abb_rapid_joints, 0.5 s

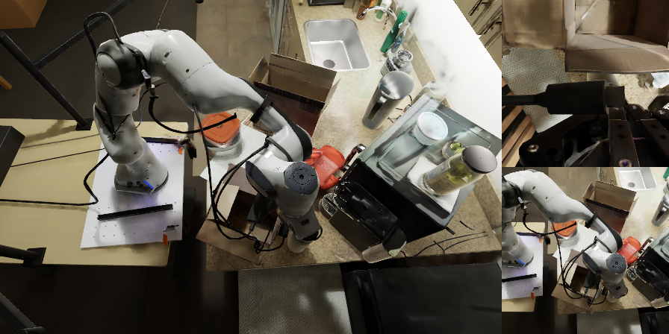R joints 25 24 -63 -109 27 120 -24, 519 -323 307, 2 0 -100, 42 91 0, 0. Camera 390 -531 1128, 4 45 -89, 100 -9 0
MoveAbsJ [25.0,24.4,-63.4,-108.9,27.1,119.9,-23.9], vmax, fine, tool0;
g_MoveTo 0.0;

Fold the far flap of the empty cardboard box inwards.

MoveAbsJ [24.5,27.6,-61.3,-114.4,30.7,125.3,-26.4], vmax, fine, tool0;
